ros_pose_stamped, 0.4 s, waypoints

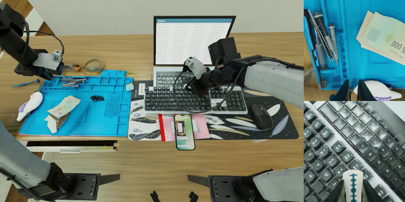R 364 -144 89, 32 41 -85, 75 -66 -4, 20. L 372 409 142, -1 0 -100, -100 4 1, 11. Camera 55 0 564, 45 2 -89, 1 -100 -1
right_pose: {position: {x: 0.3636, y: -0.1437, z: 0.0888}, orientation: {x: -0.880, y: -0.390, z: -0.239, w: 0.128}}
right_gripper: {position: 0.0196}
left_pose: {position: {x: 0.3724, y: 0.4086, z: 0.1415}, orientation: {x: 0.693, y: -0.720, z: -0.001, w: 0.003}}
left_gripper: {position: 0.0112}

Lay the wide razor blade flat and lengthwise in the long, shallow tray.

right_pose: {position: {x: 0.3910, y: -0.0571, z: 0.1188}, orientation: {x: -0.822, y: -0.448, z: -0.306, w: 0.173}}
right_gripper: {position: 0.0163}
left_pose: {position: {x: 0.3724, y: 0.4084, z: 0.1416}, orientation: {x: 0.695, y: -0.719, z: -0.001, w: 0.002}}
left_gripper: {position: 0.0106}
